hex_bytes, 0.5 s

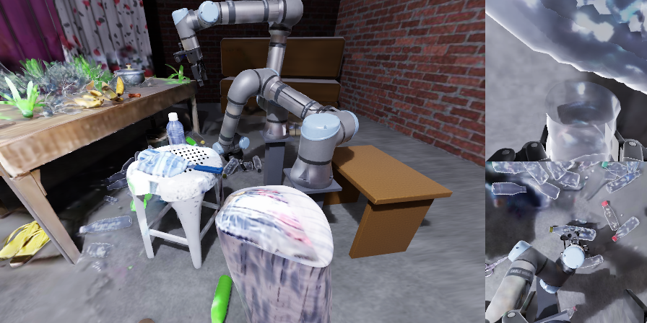R -206 151 1178, 23 96 17, 10 -20 97, 88. L 14 740 1306, 35 91 22, -17 -16 97, 59. Camera 778, 0 47 88, 100 0 0

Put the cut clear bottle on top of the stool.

80080080080080080000073F5EB1EC8A29BA9E0C75
